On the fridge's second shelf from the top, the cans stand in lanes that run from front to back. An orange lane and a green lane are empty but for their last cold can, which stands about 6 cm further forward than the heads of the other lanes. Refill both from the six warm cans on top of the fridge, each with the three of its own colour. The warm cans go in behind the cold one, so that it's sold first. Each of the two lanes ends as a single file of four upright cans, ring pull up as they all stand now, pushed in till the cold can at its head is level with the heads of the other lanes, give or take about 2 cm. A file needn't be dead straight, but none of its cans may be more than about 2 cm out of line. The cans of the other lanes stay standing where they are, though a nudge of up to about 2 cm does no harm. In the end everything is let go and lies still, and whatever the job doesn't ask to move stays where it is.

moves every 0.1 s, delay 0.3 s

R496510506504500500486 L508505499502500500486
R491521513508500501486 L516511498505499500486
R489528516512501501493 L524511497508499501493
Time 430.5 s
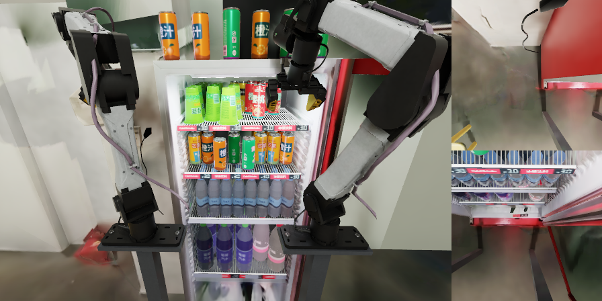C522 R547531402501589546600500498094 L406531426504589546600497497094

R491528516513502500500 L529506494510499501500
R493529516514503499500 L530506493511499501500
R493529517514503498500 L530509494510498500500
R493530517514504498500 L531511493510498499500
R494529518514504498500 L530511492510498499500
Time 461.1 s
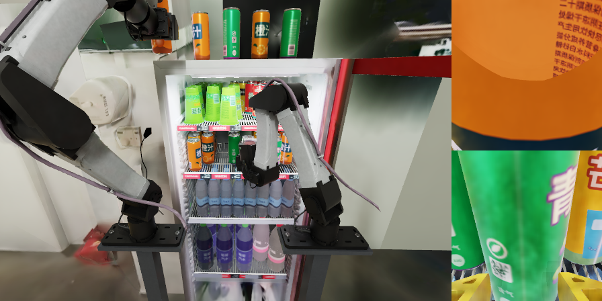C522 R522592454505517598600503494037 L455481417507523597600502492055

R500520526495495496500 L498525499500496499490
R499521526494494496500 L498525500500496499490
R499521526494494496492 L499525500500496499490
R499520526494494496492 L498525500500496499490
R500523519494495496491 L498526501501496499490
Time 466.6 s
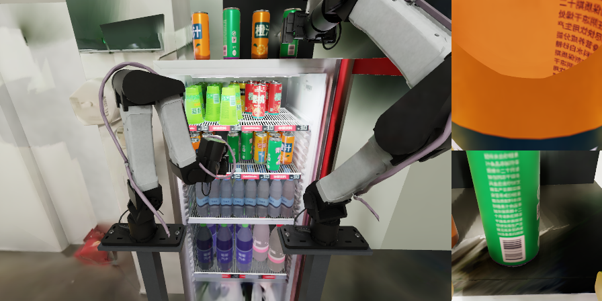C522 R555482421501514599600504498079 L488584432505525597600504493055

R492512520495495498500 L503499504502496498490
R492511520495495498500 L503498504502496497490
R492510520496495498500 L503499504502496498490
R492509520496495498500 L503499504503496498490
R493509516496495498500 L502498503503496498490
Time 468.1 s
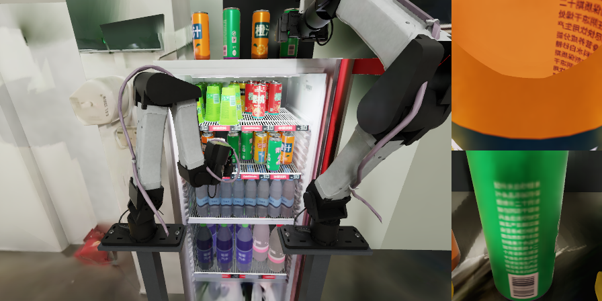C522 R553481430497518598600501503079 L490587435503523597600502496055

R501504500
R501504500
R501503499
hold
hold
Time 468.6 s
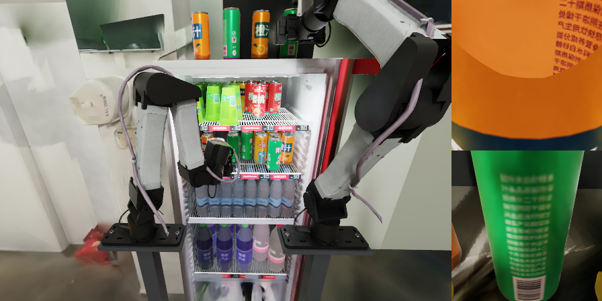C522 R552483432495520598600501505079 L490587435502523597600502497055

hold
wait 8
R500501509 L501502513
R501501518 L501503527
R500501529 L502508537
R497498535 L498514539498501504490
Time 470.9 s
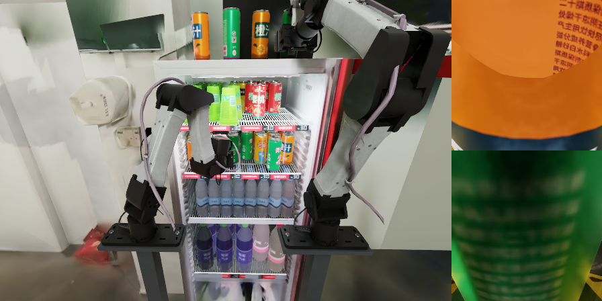C522 R552487443497525597600501503054 L492592462502522598600500498055

R500471489504500500490 L495512501498500502518
R501472482 L495510501498500502518
R501476476 L495509488498500502515
R500479475 L492515471496500504500
R499486473 L489518461495500505500
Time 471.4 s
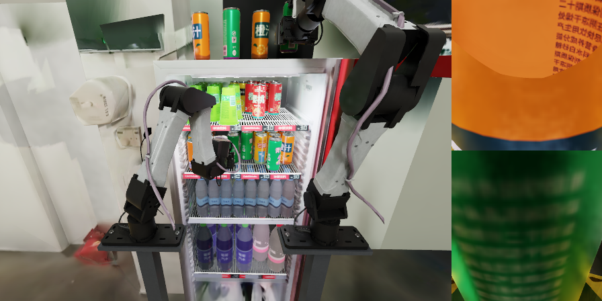C522 R552482442496523597600501504054 L493593463504521598600499497064

R500488469 L490519457494500505500
R501488465503501501490 L490516470494499505500
R502488463504502501490 L488515482495498504500
R503491465504502501490 L488514491495498504465
R504496467504502501490 L489516493495498504465
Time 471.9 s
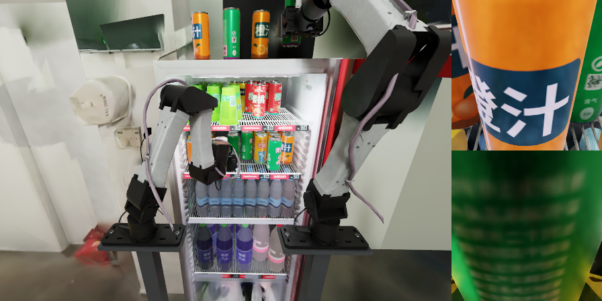C522 R552478434495525597600501505054 L494592455505518598600498495072

R504504470502503501490 L490516501495499504483
R502513474 L490516509495499504500
R502519480497503501490 L492516518495500504500
R503523484497503500490 L493518524494500505500
R503525487497503500490 L495521526493501505500
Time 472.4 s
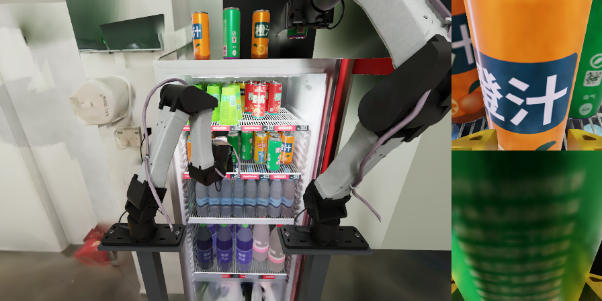C522 R551474420493518598600501507054 L494591454504518598600498496037

R503525488498503500490 L496523527493502506500
R503525491499503501490 L496523527494503506500
R503526493499503501490 L496524526494503506500
R502529496499503501490 L497525526493503506493
R501530498499503501490 L498526526493503506493
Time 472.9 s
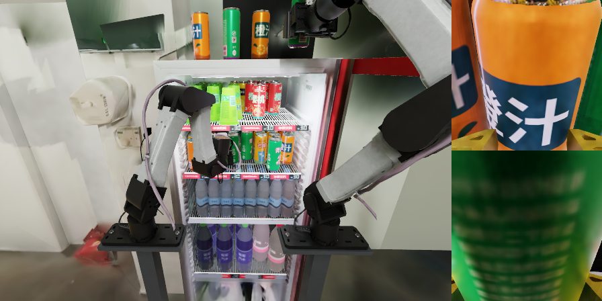C522 R551481413493520598600500507054 L493590465502517599600496499037

R501531499499503501490 L498526519493503505491
R502531500499504501490 L496526513493503505494
R501533502499503500490 L496526506492503505500
R501534502499503500490 L496526502493503505500
R500534501499503500490 L496525485493503505500
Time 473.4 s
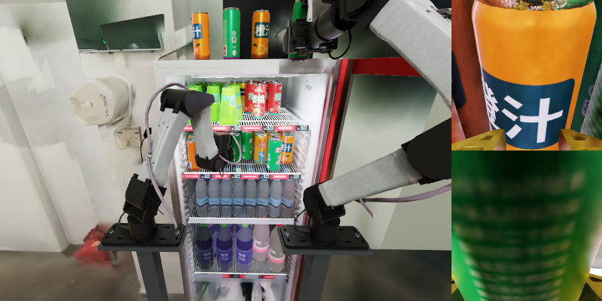C522 R551490410493519598600501507054 L493589476501516599600497499026

R500534501 L495524470493503505500
R500533502499503500490 L494524459493503505500
R501533502499503500490 L494520451493502505500
R500534502 L494513450494501504500
R500533501 L491511452495499503500
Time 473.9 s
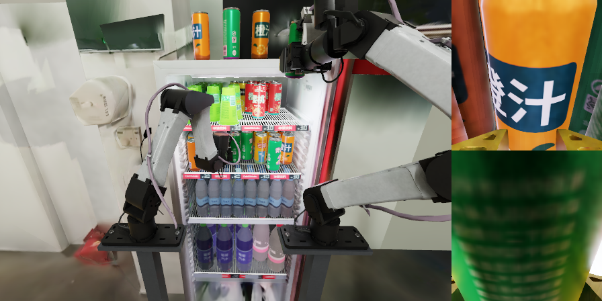C522 R550502410493519598600501507054 L493591474502518598600498498025

R500533501 L490506456495498503540
R500532502 L489502458495497504540
R500532502500503501490 L489492462495497504534
R499533502 L489488465495497504516
R499534502 L488483469495497503508
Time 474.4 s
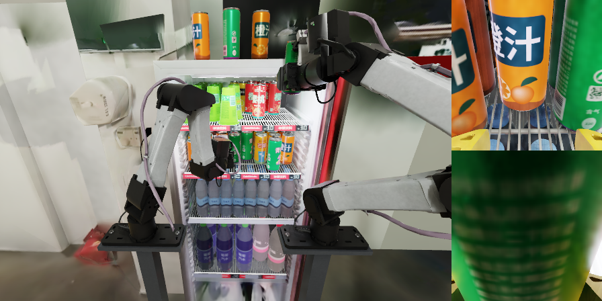C522 R548513411494519598600501506054 L494589457506518598600498494055

R500534503 L489482471495498503500
R500533504 L489481474496498503500
R499533505500502500490 L491480476496498503500
R498532506 L491482478496498504500
R497533506 L493479480497498504500
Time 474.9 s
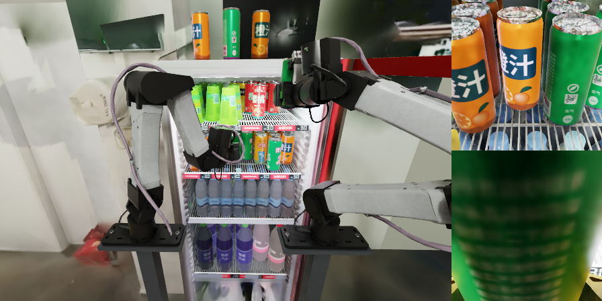C522 R547523412494518598600501506054 L495577447505519598600499495080

R496533507 L495475484498498503500
R496533508 L498471486498498502500
R496533508 L499469488
R495534509498502499490 L500469488
R494535510497503499490 L500470489
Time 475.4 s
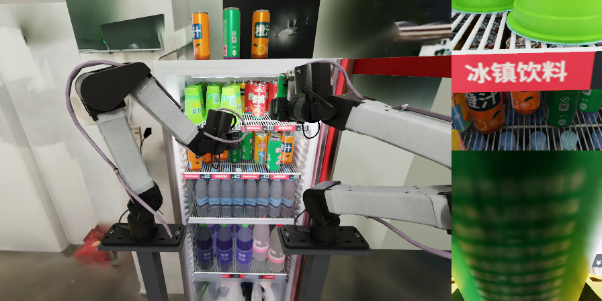C522 R545533415494517598600502506054 L494563438505521598600501495080

R494536510496503498490 L500470489
R494536509496503499490 L500470489
R495535508497503499490 L501470489
R494534508498503499490 L502471490
R494535507497503499490 L502471491
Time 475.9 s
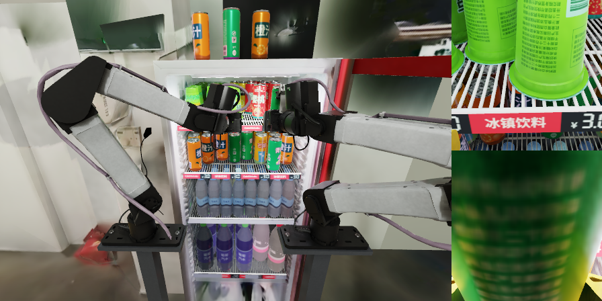C522 R542543420494517598600502506054 L496544432505521598600500495080

R494536505497503499490 L502471491
R495535504497504499490 L502470491
R495535503497504499490 L502470491
R495535502498504499490 L503470492
R495533501498505499490 L505471493499498502500
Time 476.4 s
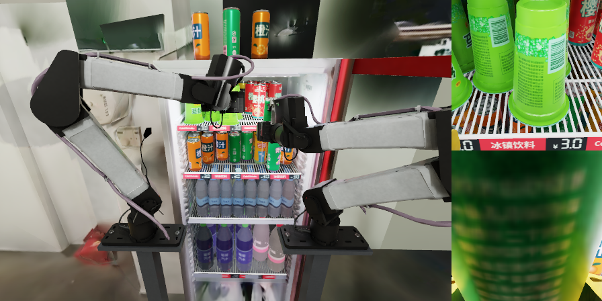C522 R537553424495518598600502505054 L498527428505521598600500495080

R496534501497505499490 L507473494499498503500
R497534500497505499490 L508474496499498504500
R497533499498505499490 L509474497498498505500
R497534499498505498490 L509473499498498505500
R497534498497505498490 L510473501498498504500
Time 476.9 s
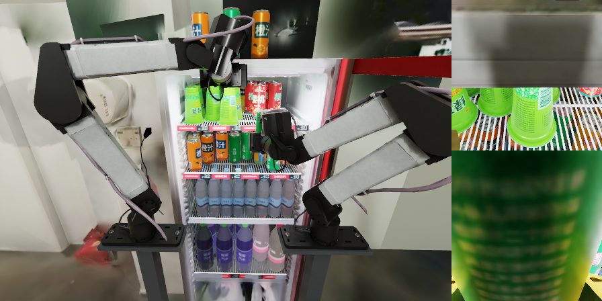C522 R532563427496518598600502504054 L499508423506520598600497494080

R498534498497505498490 L510473504498498504500
R499532498497505498490 L511474506498498505500
R503524496497504498490 L511489506498498505500
R503523496498504498490 L511493510498499506500
R501519498500504500490 L511496512497499507500
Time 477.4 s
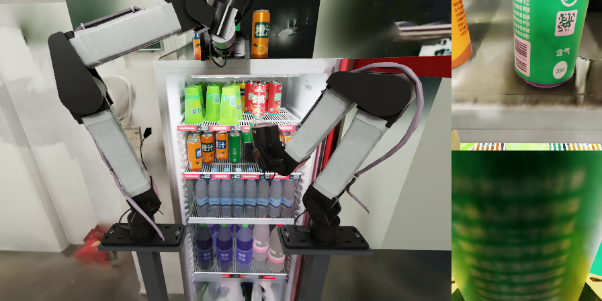C522 R526572430497518598600503502054 L500490422505520598600497495080

R502521497498504498490 L510499512497499507500
R503520498497504497490 L510507517496500508500
R502512500500504500490 L508514521496500509500
R500511501500504500490 L509517523496501509500
R500508501500503500490 L511518520496502509500
